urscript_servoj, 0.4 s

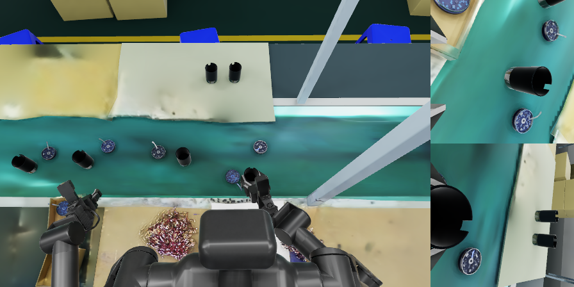R joints 10 -34 37 -117 -34 22 -29, 392 -97 110, 82 26 -50, 29 -96 0, 61. L joints 37 41 32 -104 68 43 20, 305 580 101, 55 26 -79, 48 -88 5, 70. Camera 45 30 1313, 38 2 -92, 1 -100 -2
servoj([0.1783, -0.5986, 0.6400, -2.0350, -0.5852, 0.3804, -0.5058]) # right
rq_move(108) # right
servoj([0.6526, 0.7092, 0.5569, -1.8217, 1.1946, 0.7581, 0.3577]) # left
rq_move(88) # left

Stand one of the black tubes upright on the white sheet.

servoj([0.2422, -0.6338, 0.6424, -2.0788, -0.5676, 0.3438, -0.5262]) # right
rq_move(146) # right
servoj([0.6547, 0.6779, 0.4853, -1.9161, 1.1264, 0.7111, 0.3460]) # left
rq_move(16) # left
